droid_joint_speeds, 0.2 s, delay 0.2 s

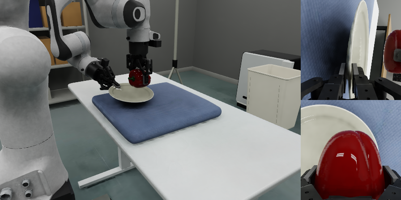R joints 10 3 19 -138 -1 140 -24, 426 -8 157, -1 0 -100, 16 -99 0, 75. L joints -2 9 10 -162 -104 113 35, 373 114 102, 40 -84 -38, 17 -34 92, 7. Camera 8 -799 436, 47 79 -38, 86 -51 0

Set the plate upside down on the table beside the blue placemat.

[0.00, 0.02, -0.01, 0.02, 0.00, -0.01, 0.02, 0.59, 0.32, -0.23, 0.35, 0.15, 0.82, -0.04, -0.72, 1.00]
